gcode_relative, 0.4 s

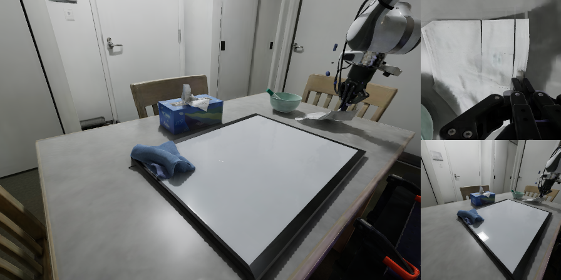R 438 -399 88, 14 -5 -99, -87 47 -15, 8. Camera 182 518 327, 67 -58 -46, -64 -77 4

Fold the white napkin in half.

G91 G1 X39.5 Y-22.2 Z16.2 A3.8 B7.4 C0.3 S0.5
